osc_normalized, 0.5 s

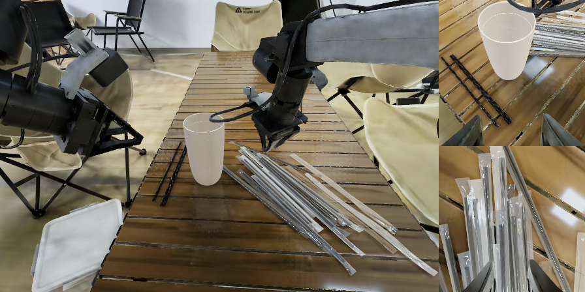R 457 -43 67, 18 12 -98, 59 -81 1, 26. L 290 198 199, 57 -53 -63, -67 -74 2, 44. Camera 10 16 387, 80 11 -59, 12 -99 -2

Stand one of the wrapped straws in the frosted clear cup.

[-0.006, -0.001, -0.039, -0.007, 0.015, 0.015, 0.47, -0.031, -0.002, 0.001, -0.017, -0.007, -0.031, 0.09]
